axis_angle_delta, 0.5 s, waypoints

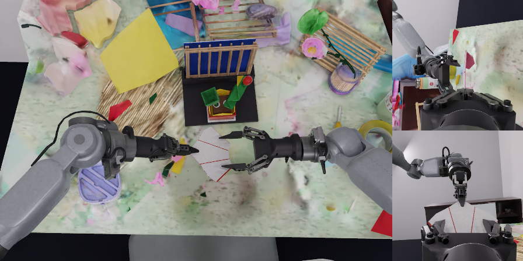R 389 -61 212, 4 100 2, 100 -3 -8, 75. L 393 8 235, -4 -86 -50, -6 50 -86, 2. Camera 124 37 1326, 28 -3 -96, -11 -99 0

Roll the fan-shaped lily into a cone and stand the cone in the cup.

right position: -0.2 1.1 -1.9; rotation: 0.50 0.85 0.17 0.2; gripper: 7.6
left position: 0.0 0.0 -0.1; rotation: 0.69 -0.72 -0.10 0.1; gripper: 0.0
